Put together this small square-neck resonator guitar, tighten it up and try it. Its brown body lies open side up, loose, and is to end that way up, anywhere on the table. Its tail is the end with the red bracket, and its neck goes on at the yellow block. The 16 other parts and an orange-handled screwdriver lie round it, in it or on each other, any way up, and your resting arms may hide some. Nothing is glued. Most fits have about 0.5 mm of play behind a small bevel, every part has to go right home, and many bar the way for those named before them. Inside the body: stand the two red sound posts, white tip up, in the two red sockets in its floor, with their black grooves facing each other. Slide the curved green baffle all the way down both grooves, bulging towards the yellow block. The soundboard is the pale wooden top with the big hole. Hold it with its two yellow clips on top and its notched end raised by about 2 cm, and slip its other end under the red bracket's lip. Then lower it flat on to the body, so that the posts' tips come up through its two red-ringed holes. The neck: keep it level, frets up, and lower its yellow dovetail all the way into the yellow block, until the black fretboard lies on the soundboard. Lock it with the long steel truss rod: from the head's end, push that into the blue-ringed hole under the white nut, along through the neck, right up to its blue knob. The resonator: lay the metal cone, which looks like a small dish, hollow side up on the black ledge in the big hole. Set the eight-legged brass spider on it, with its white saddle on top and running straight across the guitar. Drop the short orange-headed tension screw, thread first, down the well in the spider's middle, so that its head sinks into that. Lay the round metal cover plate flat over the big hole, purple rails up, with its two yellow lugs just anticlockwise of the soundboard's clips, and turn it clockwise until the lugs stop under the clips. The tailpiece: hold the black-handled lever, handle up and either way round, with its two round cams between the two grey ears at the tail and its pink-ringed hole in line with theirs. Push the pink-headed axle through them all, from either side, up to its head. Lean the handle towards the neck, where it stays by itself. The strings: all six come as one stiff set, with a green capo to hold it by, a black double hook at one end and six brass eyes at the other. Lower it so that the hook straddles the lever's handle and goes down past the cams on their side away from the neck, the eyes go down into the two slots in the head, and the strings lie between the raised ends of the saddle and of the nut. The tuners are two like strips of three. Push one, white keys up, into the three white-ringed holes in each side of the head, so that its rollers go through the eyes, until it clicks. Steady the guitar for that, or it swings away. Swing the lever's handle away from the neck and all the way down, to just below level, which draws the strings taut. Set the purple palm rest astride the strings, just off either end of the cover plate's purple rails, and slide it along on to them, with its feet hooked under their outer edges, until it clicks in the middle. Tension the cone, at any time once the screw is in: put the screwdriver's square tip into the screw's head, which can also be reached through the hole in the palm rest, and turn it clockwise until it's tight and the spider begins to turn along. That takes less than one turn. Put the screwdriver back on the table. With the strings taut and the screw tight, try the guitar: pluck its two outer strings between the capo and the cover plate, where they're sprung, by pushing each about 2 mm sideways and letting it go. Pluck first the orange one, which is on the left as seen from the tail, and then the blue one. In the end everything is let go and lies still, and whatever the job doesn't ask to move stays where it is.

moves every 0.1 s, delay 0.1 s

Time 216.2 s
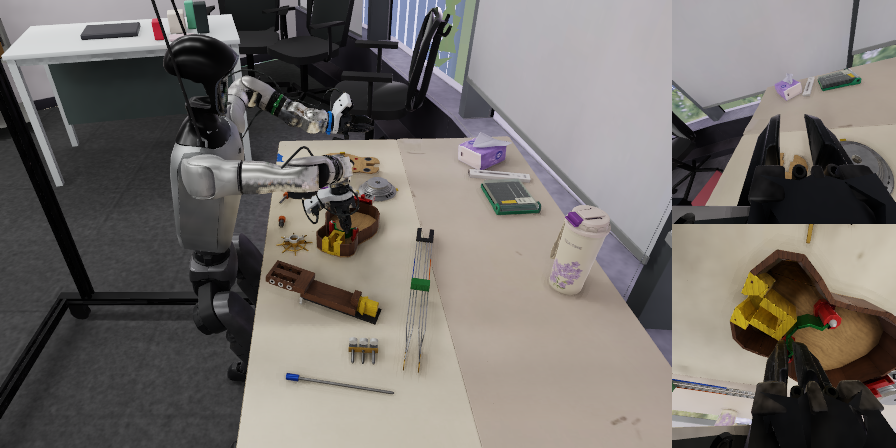C536 R505685493514599493484509598008e483623458 L526649576597515521516529406027e440623571

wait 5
R498492501 L502511490497497501517
R497484502501500501500 L505522481494494503517
R496476503 L507531473492492505510
R497481505503500501500 L504523481496495504500
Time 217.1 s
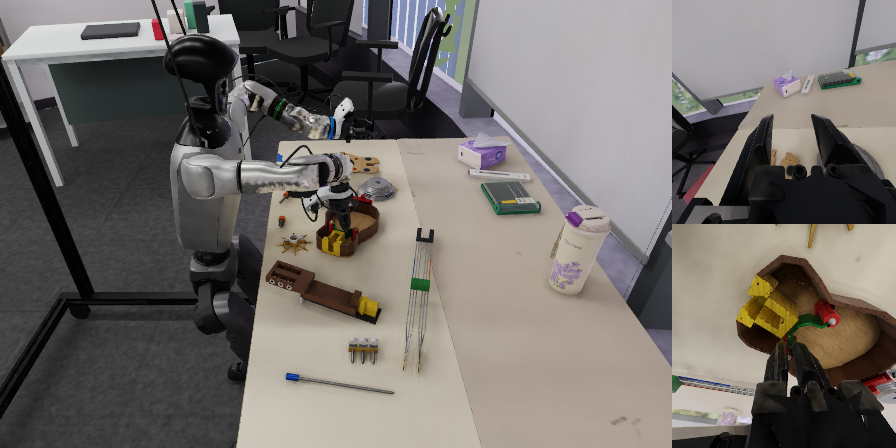C536 R505681492514599493485509598008e483621457 L528655571595518526522523405043e443627570

R495485507506502503500 L503520478496493503500
R494488508509504505500 L504518474495490503500
R494488508509505505500 L505519468494491503500
R493489511512507507500 L501512474494487502500
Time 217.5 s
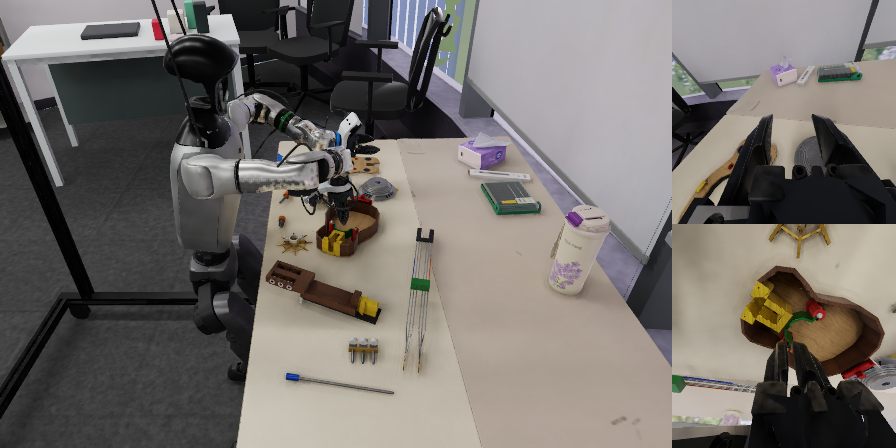C536 R503678493509600499488502599008e483619454 L530662562591523534531516406044e449635567

R492490513515509509500 L498506477494483501500
R492490513518510511500 L495499482493480499500
R493489514519510511500 L492496491493479499500
R494487515520510511500 L489494500493479499500
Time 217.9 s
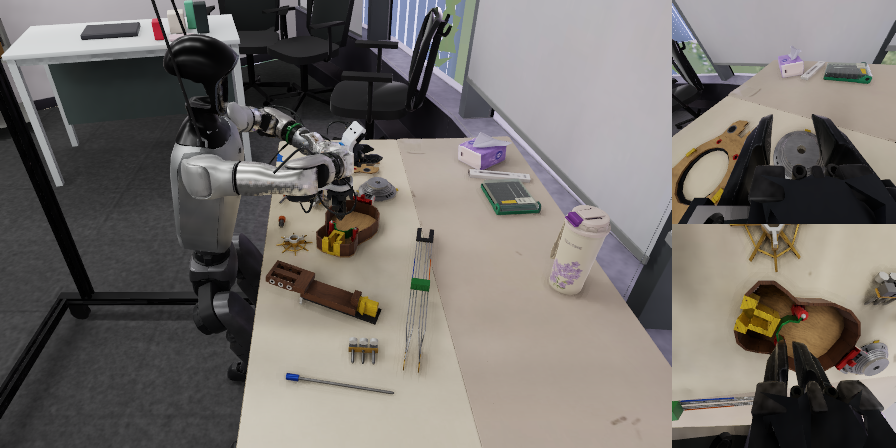C536 R501675496498599515501485599008e482620450 L529663557581527552552510415044e455642562

R495485515520511510500 L488492504493479499500
R497483515520511510500 L489494506494482500500
R498482514520511509500 L491497506494486500500e503508493
R500480514521511509500 L492498506495489500500e495528485
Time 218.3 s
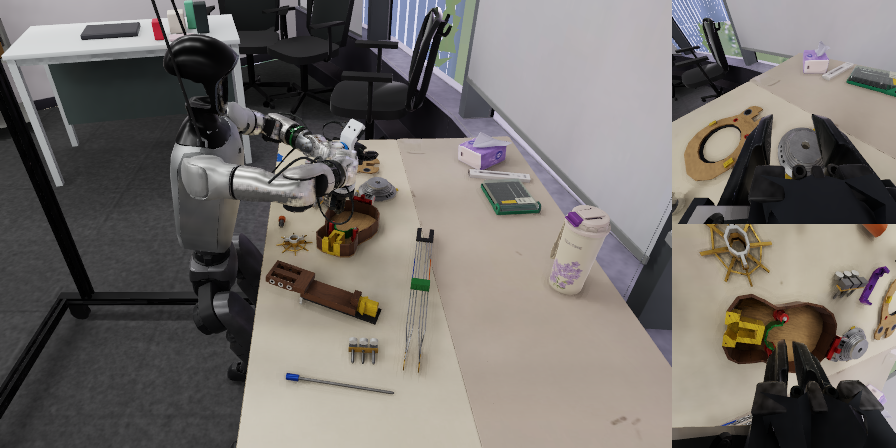C536 R500672499490593537518465592008e481622444 L525662559567531567570504428044e458647557

R502479512521512508500e495510485 L492499505496490500500
R504478512520512508500e495511486 L488496512496486500500
R506476511520512507500 L484492520497481500500
R508474510520512506500 L478497524496478503500
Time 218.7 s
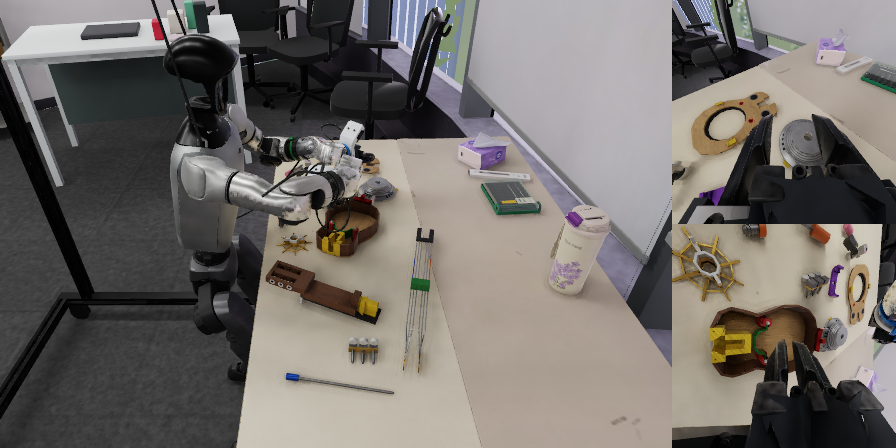C536 R501667501489581557535450579008e479625439 L521665559556541572579499439044e456659546

R509474508521513507500 L476499525497478504500
R510474506521513507500 L476505519495479505500
R511474504520514506500 L476506517494480504500
R513473502520514505500 L476510513493481504500
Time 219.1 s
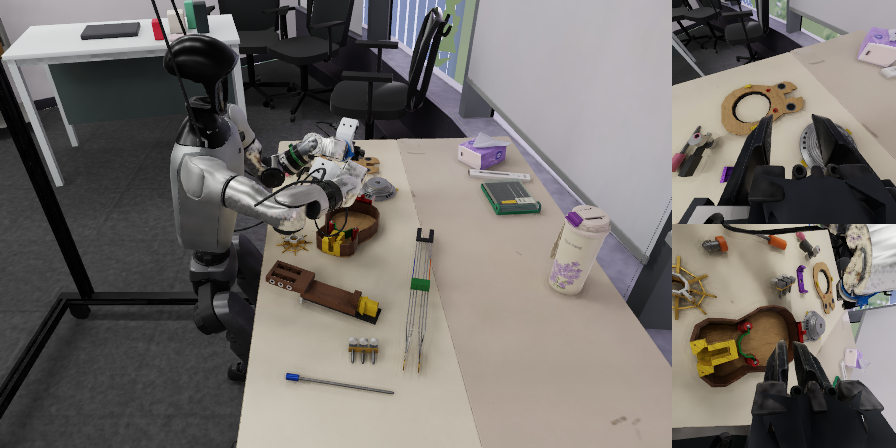C536 R504661501494567574552438560008e477627434 L512668567532551580593500463044e457664532

R514473500520514505500 L476512512493481505500
R516474498520515505500 L477513510492482505500
R517474496519515505500 L478514509492482504500
R518474493518516505500 L478515509492482503500
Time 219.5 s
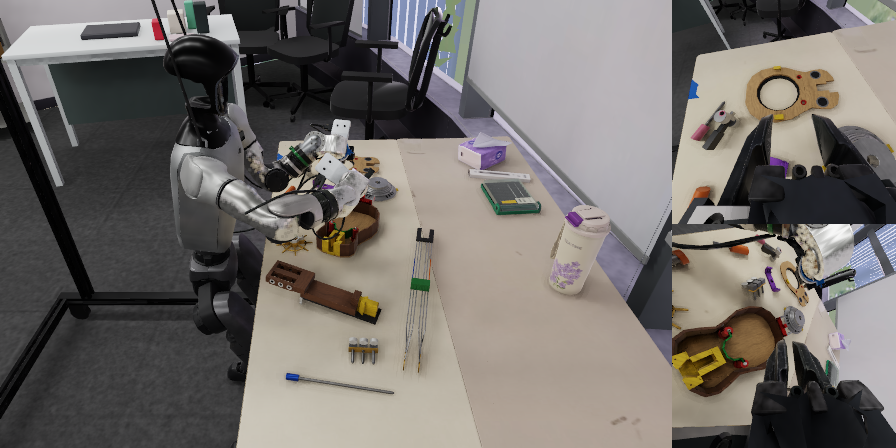C536 R509655500505550586565433535008e474629429 L502675572508562578599504487044e459664525

R518474491518516505500 L479516509493481502500
R519475487518517504500 L481514511494481499500
R519475485518517504500 L483514513495481497500
R520476482518517503500 L486511517498481494500e508494498
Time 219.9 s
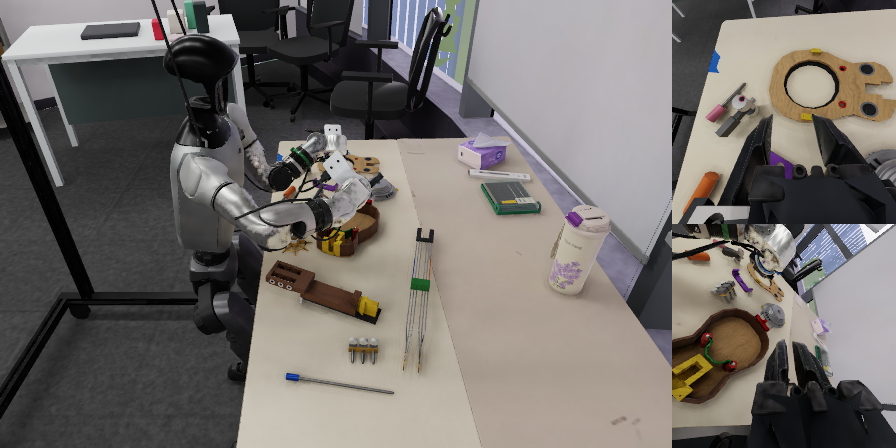C536 R516649494521534592574433509008e471630425 L493683577487570570599506512044e461663524

R521476480517517503500 L489509521500480492500e510492499
R520478476516518503500 L495503514502488494500
R520478474516518503500 L500497508503495497500
R519480470516519503500e486506489 L507492501504501498500
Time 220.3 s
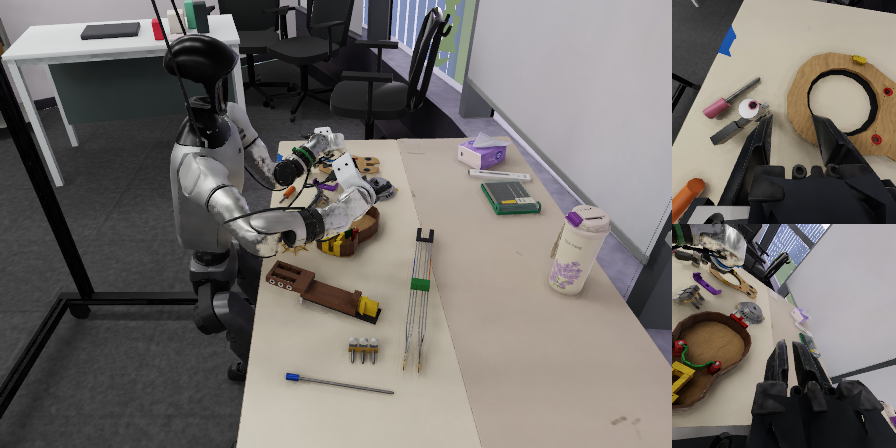C536 R523644486539521590576438481008e466631421 L488688582477573565595502531044e463661524

R519480469515519502500e486506490 L509490499504503498500e507494491
R518480465514520502500 L510489499504503498500e508492489
R518479463514520501500 L508489499504503499500
R516483461513520502500 L504492502503502500500
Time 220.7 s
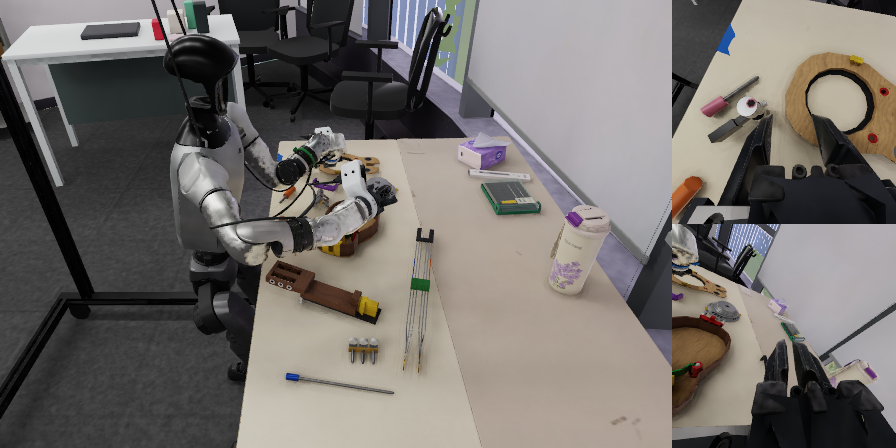C536 R529641474559510580571446454008e461632417 L488687582478572566595501531044e465660522

R514485461513520501500 L505495499502503499500
R509488474509513500500 L504497499
R507490473508513500500 L502498499e507493491
R508490467508515501500 Le508492491
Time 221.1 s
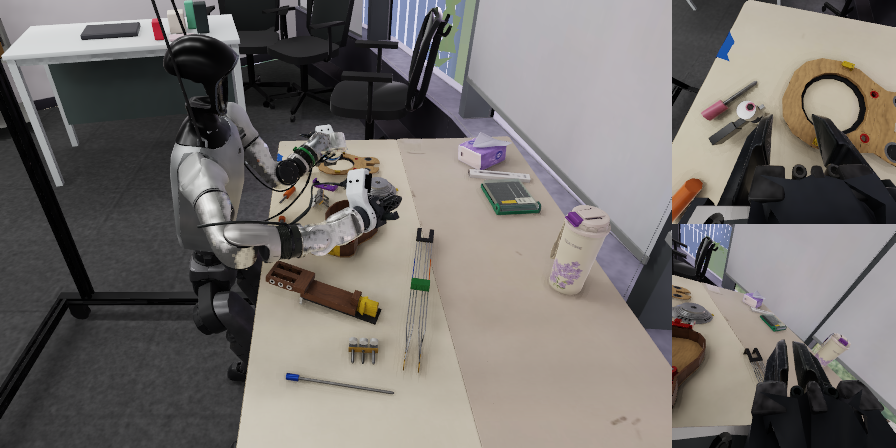C536 R532639463573505568562454437008e457631414 L490685582481571568596499528044e465659521

R506491472507513501500 L498501500
R505491472507514501500 L498502502
R504494466507516501500 L501501499
R504495471506514501500 L501501499
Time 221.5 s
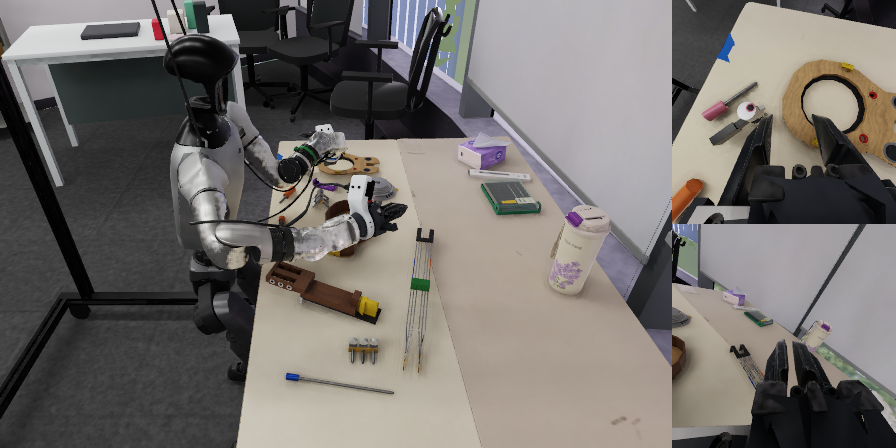C536 R534639451584503554550460423008e453630412 L490685582480571568596500529044e466658520

R503495471506514500500
R502497466506516501500 Le505494495
R501498470505514501500 L502499499e505494495
R500498471505515501500
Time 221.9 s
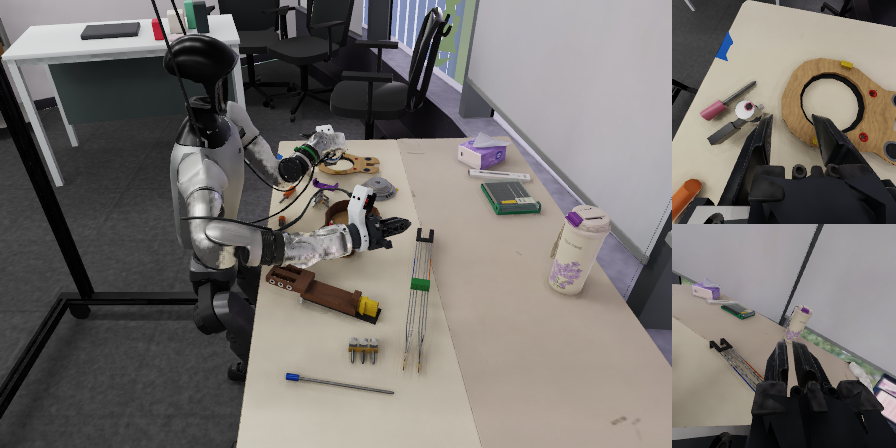C536 R535640440592504538537466413008e450628411 L490685582481571567596499528044e467657519

R499500467505517502500
R499500472503514501500
R498503471503514502500e491500497
R496507467503517503500
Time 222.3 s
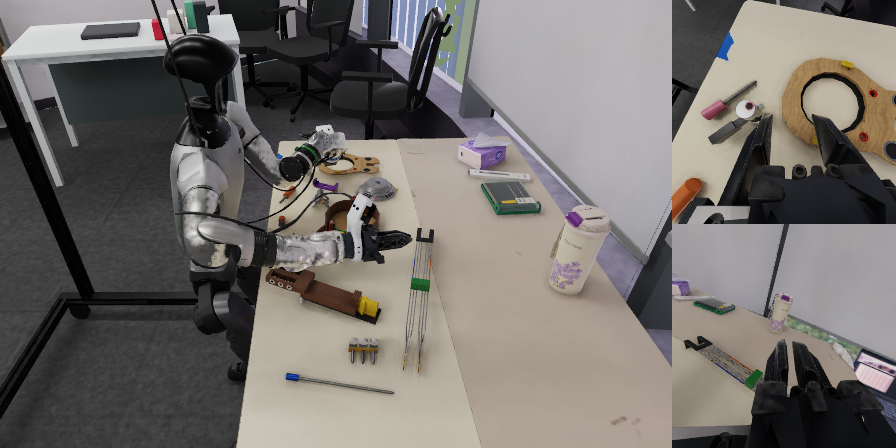C536 R534643431597506522523471407008e447626410 L490685582480571568596500528044e467657518

R496503473503514502500
R496500475502513501500
R495505475502513502500
R494508473501514502500 Le504495497
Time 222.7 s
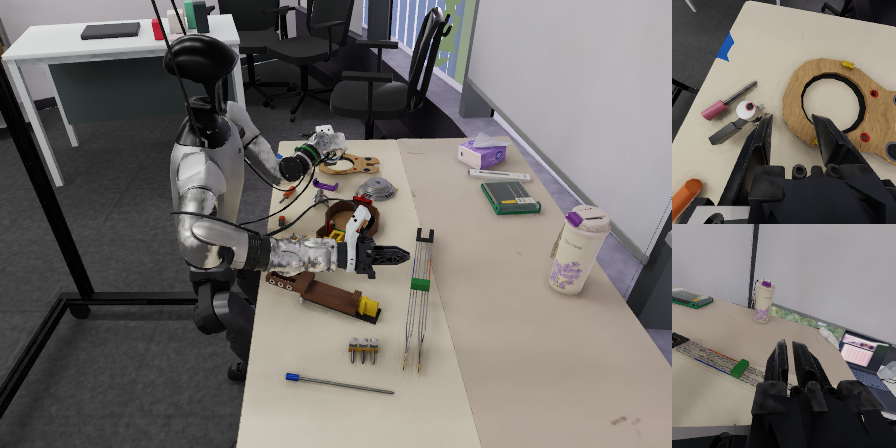C536 R532646421599510505508474404008e445626409 L490685582480571568596500528044e468656518

R496504484501509501500 Le504495497
R496503486500508501500
R495504487500507501500 L498501501
R495506486500507502500
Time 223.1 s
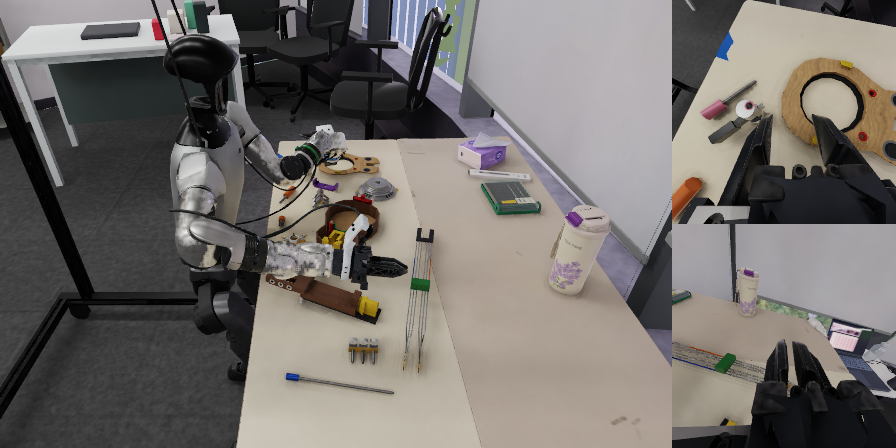C536 R531649416599512495498475403008e444626409 L490685582480571567596499528044e468656518

R496505488500506502500
R497502490499506501500
R496503490499505501500
R496503491499505501500
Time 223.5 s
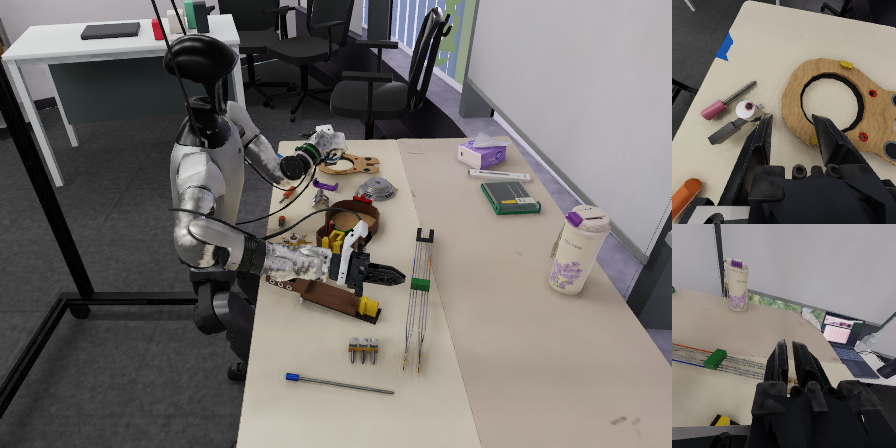C536 R530651413598515489493476403008e443626409 L490685582480571568596499528044e468656518

R496503491500505501500
R497501493500504500500
R498501495
R499499497
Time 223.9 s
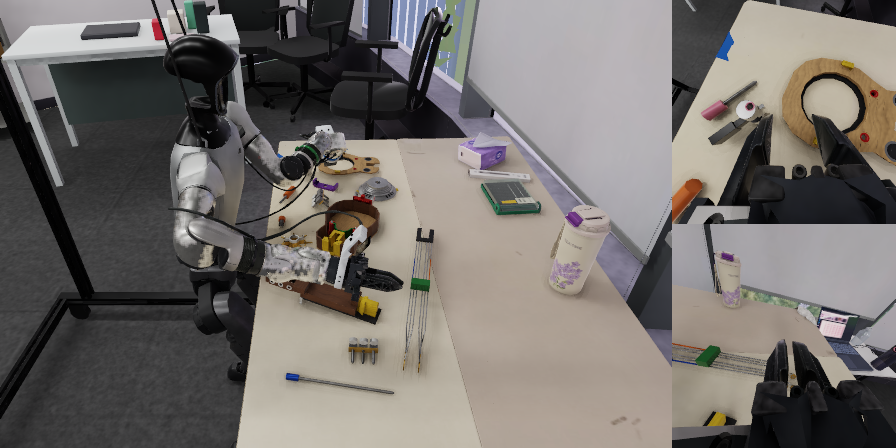C536 R529652411598516485489476404008e443626409 L490685582480571568596500528044e468656518

R500497498
R500497498
R500498498
R500498498
R500497499
R500498499
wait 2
